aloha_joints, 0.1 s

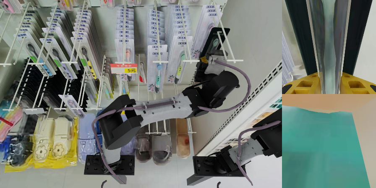R joints -65 91 94 -60 -47 -47, 270 -508 789, 83 -1 -56, -2 -100 -2, 94. L joints -67 101 79 9 -61 -10, 317 -147 797, 99 -9 -10, -9 -100 -2, 17. Camera -151 80 1371, 49 2 -87, 1 -100 -2
[-1.174, 1.763, 1.376, 0.163, -1.064, -0.183, 0.19, -1.126, 1.583, 1.639, -1.050, -0.828, -0.827, 1.00]

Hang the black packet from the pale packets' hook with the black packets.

[-1.248, 1.675, 1.294, 0.131, -1.119, -0.209, 0.00, -1.126, 1.583, 1.639, -1.050, -0.828, -0.827, 1.00]
